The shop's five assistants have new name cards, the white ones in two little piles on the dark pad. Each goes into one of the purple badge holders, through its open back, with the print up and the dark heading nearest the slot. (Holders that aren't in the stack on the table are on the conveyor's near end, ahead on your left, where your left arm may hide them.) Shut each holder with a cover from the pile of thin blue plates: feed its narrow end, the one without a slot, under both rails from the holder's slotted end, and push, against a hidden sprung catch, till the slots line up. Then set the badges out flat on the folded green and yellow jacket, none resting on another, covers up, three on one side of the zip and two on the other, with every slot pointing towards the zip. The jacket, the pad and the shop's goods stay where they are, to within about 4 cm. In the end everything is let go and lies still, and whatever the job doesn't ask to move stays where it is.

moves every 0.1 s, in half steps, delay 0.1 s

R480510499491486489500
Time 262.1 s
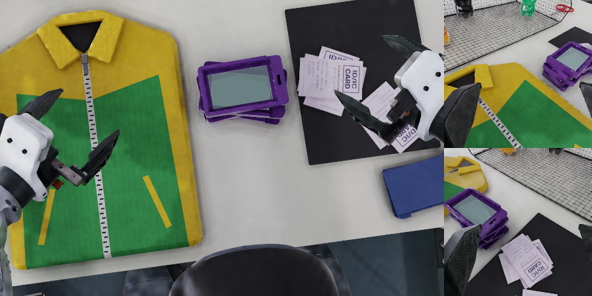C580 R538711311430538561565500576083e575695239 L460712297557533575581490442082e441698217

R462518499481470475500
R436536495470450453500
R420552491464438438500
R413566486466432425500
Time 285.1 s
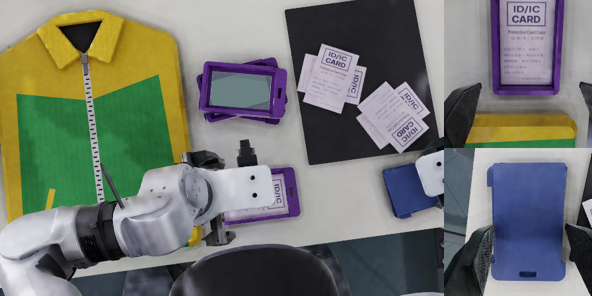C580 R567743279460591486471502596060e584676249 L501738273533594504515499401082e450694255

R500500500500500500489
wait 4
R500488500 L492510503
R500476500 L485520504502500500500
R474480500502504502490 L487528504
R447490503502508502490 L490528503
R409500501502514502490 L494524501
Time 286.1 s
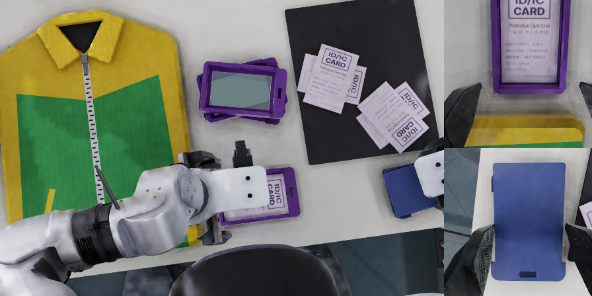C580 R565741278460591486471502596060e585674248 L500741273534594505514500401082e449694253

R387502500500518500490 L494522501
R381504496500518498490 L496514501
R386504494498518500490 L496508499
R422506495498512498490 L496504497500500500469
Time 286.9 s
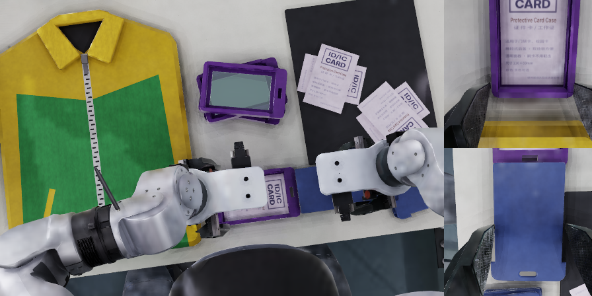C580 R537742277458590491486503599060e582680250 L500744274534594505514500401066e448695252

R496498501 L496502499500498500486
R496498501
R496498501
R496498501
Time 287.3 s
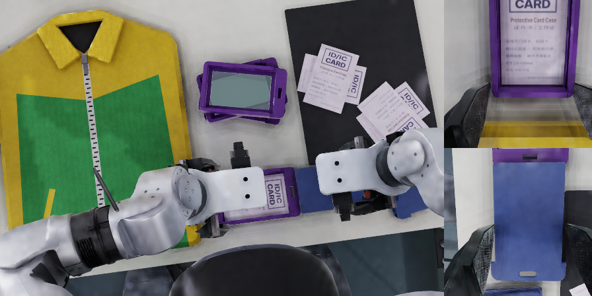C580 R537742278458591491486503599060e582680250 L500744274535594505514500401066e448695252

R496498499
hold
hold
hold
hold
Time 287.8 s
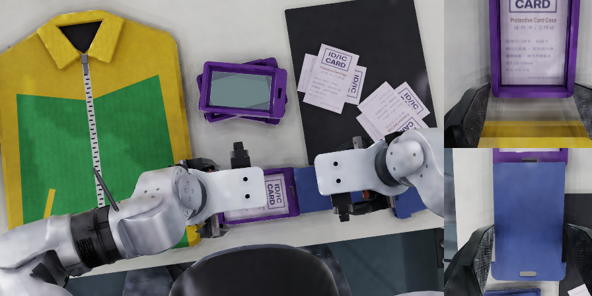C580 R537742278458590492485502599060e582681250 L500744274535594505514500401066e448695252

R494504499502500498490
R490506499503502496490
R490508499
R492506499
R490506499
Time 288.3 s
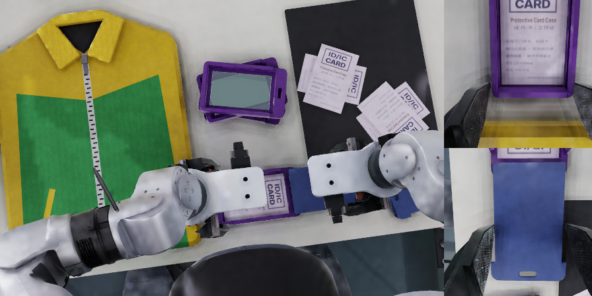C580 R535743278459591493486501599060e581682250 L500744274535594505514500401066e448695252

R486504496
R484502496
R490502497
R490502497
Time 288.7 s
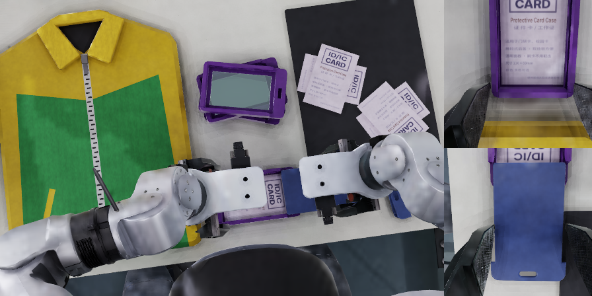C580 R532743277459591493486501599060e580683251 L500744274535594505514500401066e448695252

R488502498
R490500499
R490500497
R486500496
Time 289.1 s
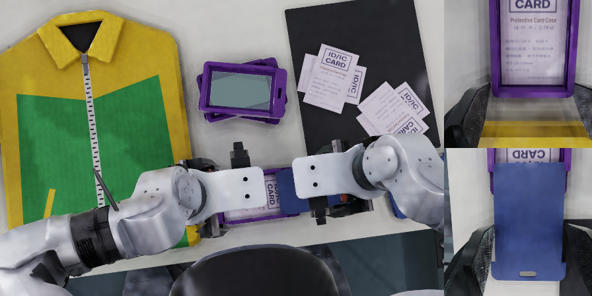C580 R530743277459591493486501599060e579685252 L500744274535594505514500401066e448695252

R486500498
R486502496
R486500496
R486500498
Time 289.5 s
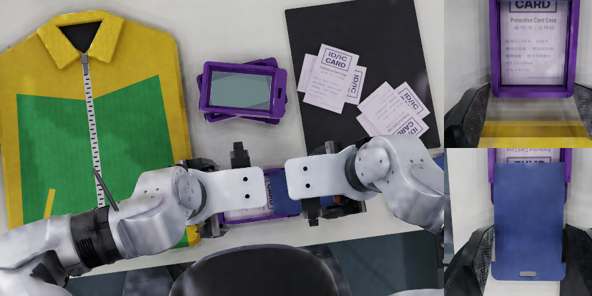C580 R528744276459591493486502599060e578686252 L500744274535594505514500401066e448695252

R486500498
R484500496
R488500496
R486500496
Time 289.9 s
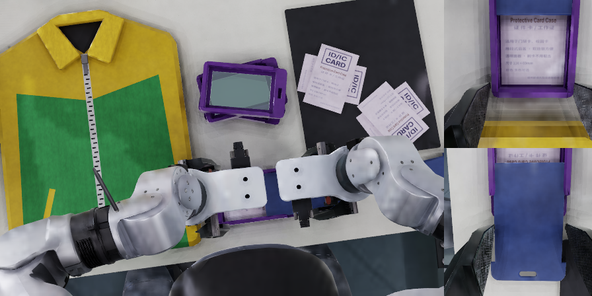C580 R526744276459591493487502599060e577687253 L500744274535594505514500401066e448695252

R484500498500498502490
R486500498
R492500499500500502514
R494500499500500500509
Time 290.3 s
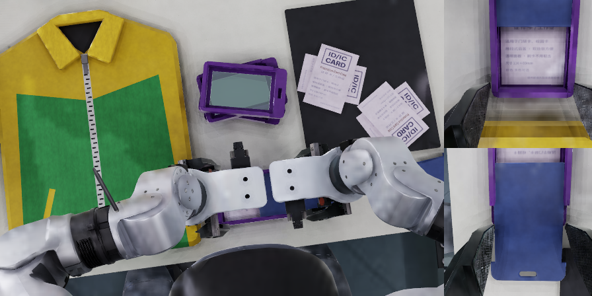C580 R524744276459591493486501599061e576688254 L500744274535594505514500401066e448695252

R498500500500500500505
hold
hold
hold
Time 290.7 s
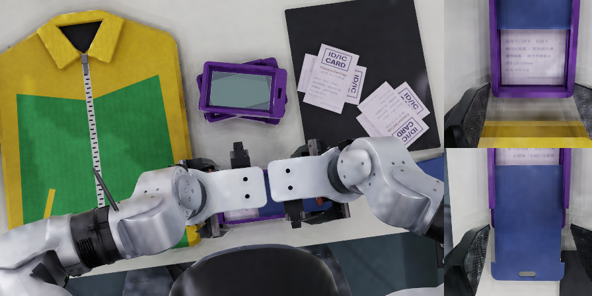C580 R523744276458591493486501599069e576688254 L500744274535594505514500401066e448695252

R504494499503498496500
R508490499503498492500
R538492505503500492500
R563498509
R577498513
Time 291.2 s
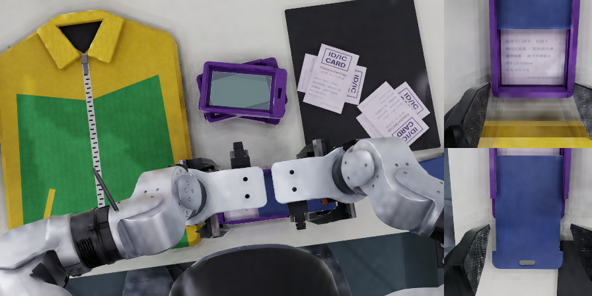C580 R527743276462592495486500599069e577686253 L500744274535594505514500401066e448695252

R574498516
R548506515501500504468
R523514511501500504468
R505514507502500502481
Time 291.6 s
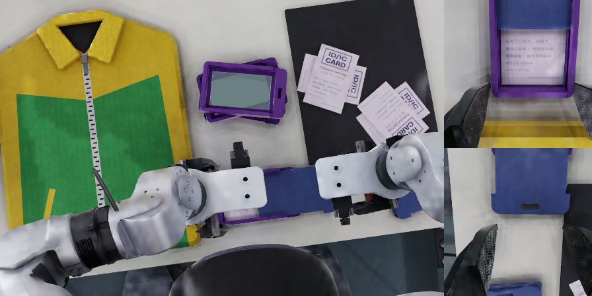C580 R538744278462592494485500599048e582680249 L500744274535594505514500401066e448695252

R502510500
R492506497
R480504495
R469502494
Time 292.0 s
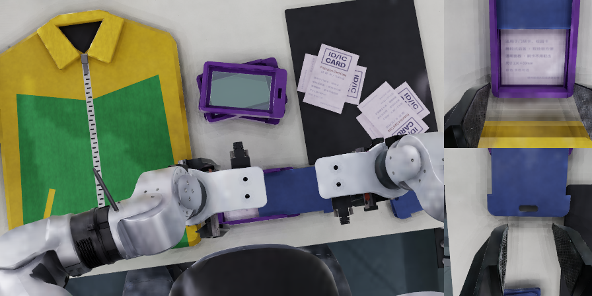C580 R537745278461592495485499599036e581682249 L500744274535594505514500401066e448695252

R464502495
R463502493
R461502492
R467502493
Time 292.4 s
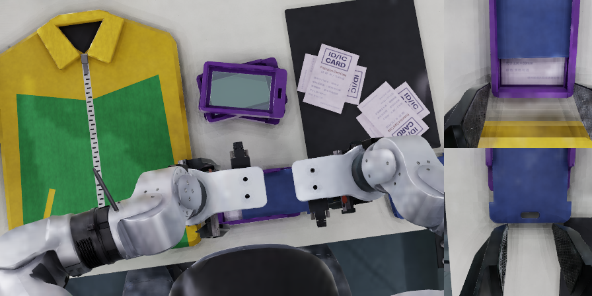C580 R530745277460592495485499599036e579685251 L500744274535594505514500401066e448695252

R473502494
R477502493
R479502493
R486500496
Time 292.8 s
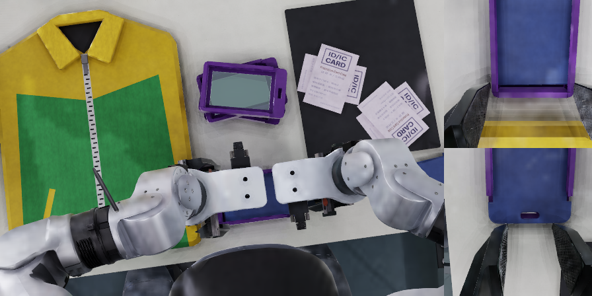C580 R525745276461592495486500599036e576688253 L500744274535594505515500401066e448695252

R494500497
R494498497
R494498497
R494498497
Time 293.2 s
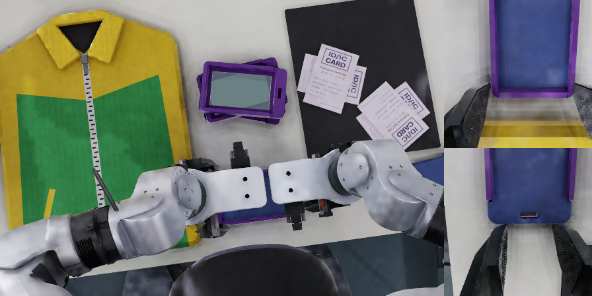C580 R525745276462593495486500599036e576689254 L500744274535594505515500401066e448695252

R494498497
R494498497
R494498497
R494498497
R496500499
R496500499
hold
R508490501
R522480503
R520482503
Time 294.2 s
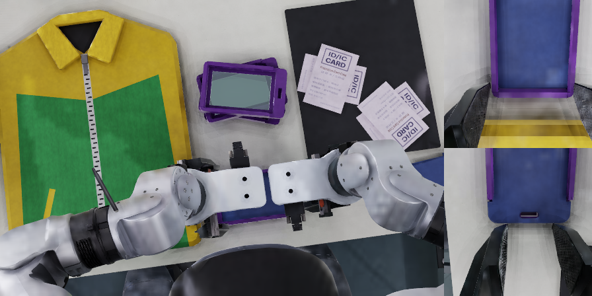C580 R525744276461592495485499599036e576689253 L499744274535594505515500401066e448695252

R518494504
R513500506499504496500 L500486498
R516502504499504496500 L500470498
R516504504499506494500 L502454498
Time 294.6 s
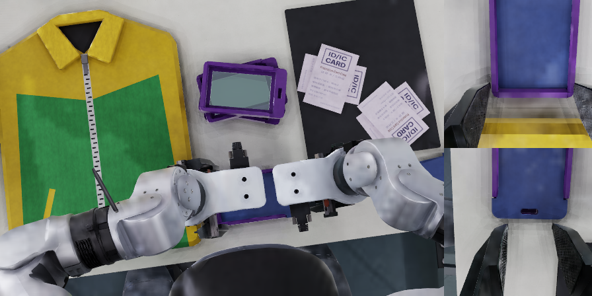C580 R525742276459591494483499599036e577687253 L499743273533594506515501401066e448694252

R515504506499506494500 L506444501
R514504504499506496500 L463456503
R510502503 L420466507
R503488506 L385478512
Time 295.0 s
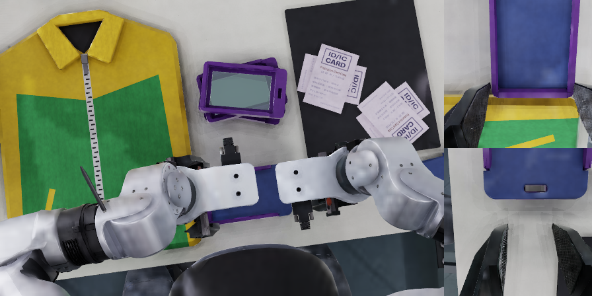C580 R526743276461592495485500599036e577687253 L493737274531595506517500401066e444690252

R497474510500502498500 L383482512501508490490
R477456533501506494516 L377486515501508490490
R462444555501510492516 L374486523505508491490
R459456559499514492517 L371486526505506491490
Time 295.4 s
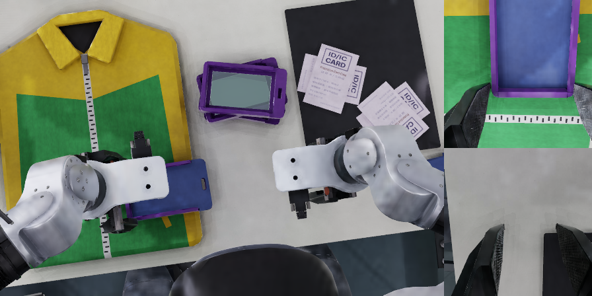C580 R524737281462593497487498599047e575686257 L467736275531595504518498402066e429678239

R467474548495514491510 L363486529505504493490
R468488554495516489513 L365486530507502493490
R463494565496516487509 L363488525506502497490
R457500577498518486514 L399494516
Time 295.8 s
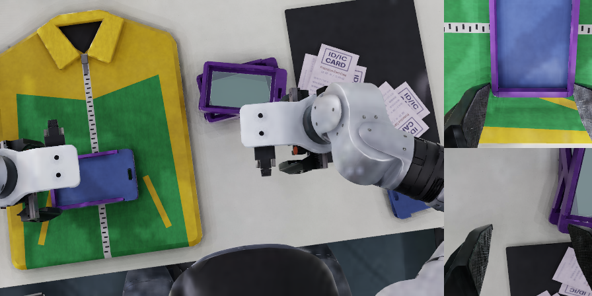C580 R515731292465594499494499600066e565685269 L444736278535594504516499401066e427672234

R455502589498520484510 L436500511
R465504576500518486510 L471496508
R475504561499514490506 L486492510
R491502535501508494500 L495490509
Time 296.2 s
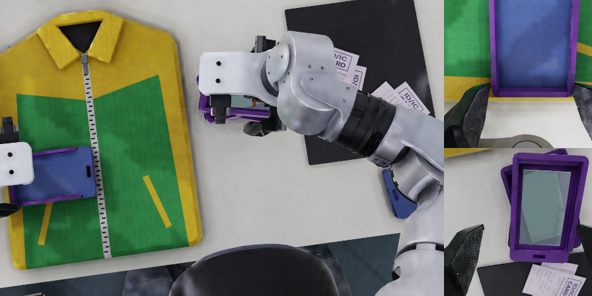C580 R507731305472596501504501600080e551683278 L433737279534594504515499401066e427675236

R497498520 L497490510
R501496508 L499490510
R497494508 L499490510
R497494508 L499492508
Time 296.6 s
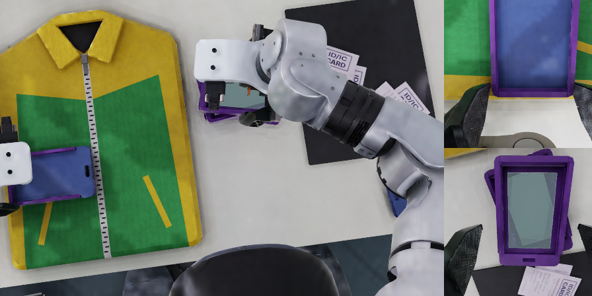C580 R506731307474596500507501600082e548682279 L433737279534594505515500401066e427675236

R497494508 L499494506
R495494505 L499498504
R497496504 L500498502
hold
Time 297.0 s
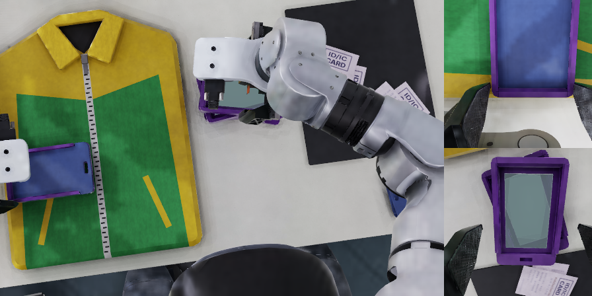C580 R506731308474597502507500600082e548682279 L432736280534594506515501401066e427675236

hold
hold
R498506500 L500506500
R498514500502502502500 L500512500
R498518498 L500514500
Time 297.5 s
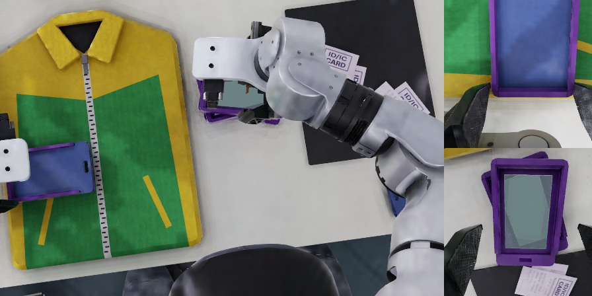C580 R506731308474597502506500600082e548682279 L433736280535593506515501401066e428675236

R500518498501502504500 L498516498
R498516500 L496516497
R500518500 L497516495
R500514502 L497512495
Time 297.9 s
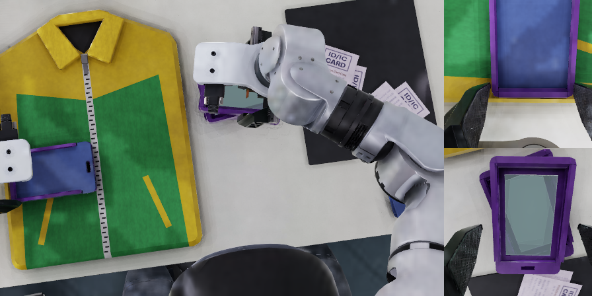C580 R506734308473596503507499600082e548684278 L433738280535593506515501401066e428676237

R500508500500502500470 L498508498
R500504500500502500470 L501506496
R500504498500502500483 L501506496
R500504498500502500487 L498504498
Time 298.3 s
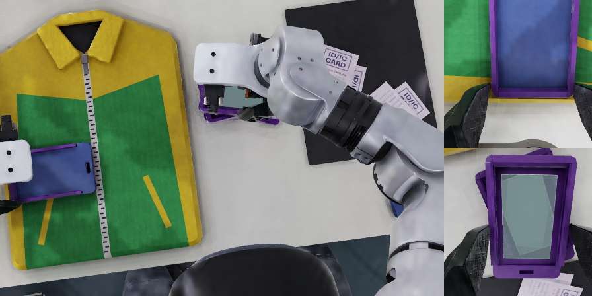C580 R506735308473596503507499600066e548685278 L433739280535593506515501401066e428677237

R500504498500502500487 L497504495
R500504498500500500487 L499504496
R500504498 L499504496498500500514
L498504498498500500506
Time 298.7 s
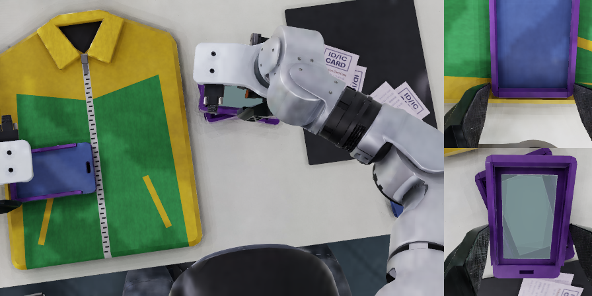C580 R506735308473596503508499600066e548685278 L433739280535593506515501401068e428677237

hold
hold
hold
hold
